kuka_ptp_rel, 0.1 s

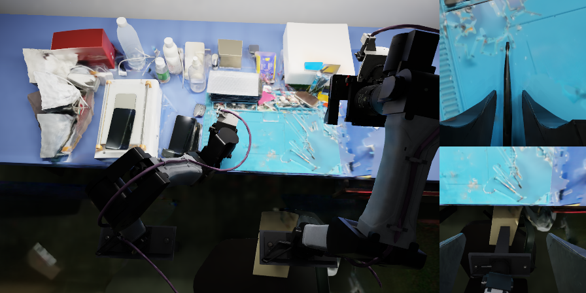R joints -11 86 111 -88 -6 -9, 273 -282 305, 46 2 -89, -1 -100 -2, 87. L joints -45 102 41 23 -24 -17, 329 -6 18, 80 -22 -56, -27 -96 -1, 26. Camera -26 -1 872, 36 1 -93, 4 -100 0

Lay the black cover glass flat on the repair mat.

L: PTP_REL {A1 0.22, A2 -2.93, A3 1.12, A4 -4.80, A5 0.07, A6 -0.09}
L: GRIP(65.9)
